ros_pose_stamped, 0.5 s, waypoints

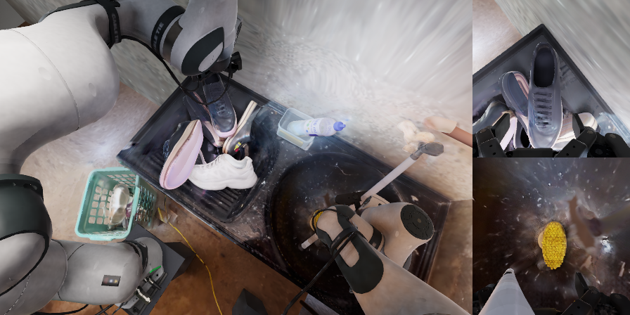R 453 -273 776, 1 2 -100, 64 -76 -1, 89. L 607 316 997, 17 19 -97, 77 -64 1, 89. Camera 229 6 1572, 30 18 -94, 54 -84 1
right_pose: {position: {x: 0.4526, y: -0.2729, z: 0.7763}, orientation: {x: -0.939, y: -0.343, z: -0.008, w: 0.009}}
right_gripper: {position: 0.0892}
left_pose: {position: {x: 0.6075, y: 0.3163, z: 0.9971}, orientation: {x: -0.897, y: -0.424, z: -0.117, w: 0.049}}
left_gripper: {position: 0.0892}

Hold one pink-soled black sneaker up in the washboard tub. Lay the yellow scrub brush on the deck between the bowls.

right_pose: {position: {x: 0.4696, y: -0.2737, z: 0.7445}, orientation: {x: -0.938, y: -0.348, z: -0.003, w: 0.002}}
left_pose: {position: {x: 0.6085, y: 0.3168, z: 0.9966}, orientation: {x: -0.896, y: -0.425, z: -0.117, w: 0.051}}
